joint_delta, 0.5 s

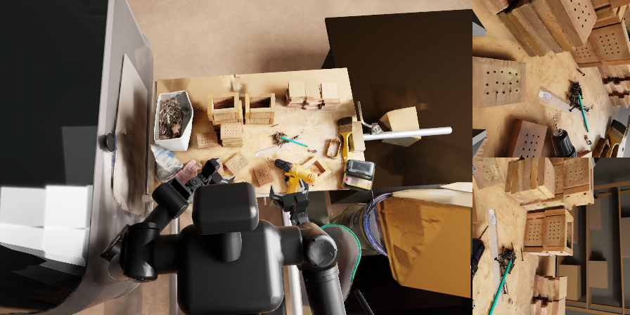R joints 71 -8 -5 -148 -8 3 6, 248 -223 140, 94 16 -29, 16 -99 -3, 107. L joints 7 33 -33 -138 19 54 -5, 329 3 63, 51 -65 -56, -79 -62 1, 89. Camera 1 -27 1258, 30 -1 -95, -6 -100 -1

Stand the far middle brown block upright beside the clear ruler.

L490491485518491490501499
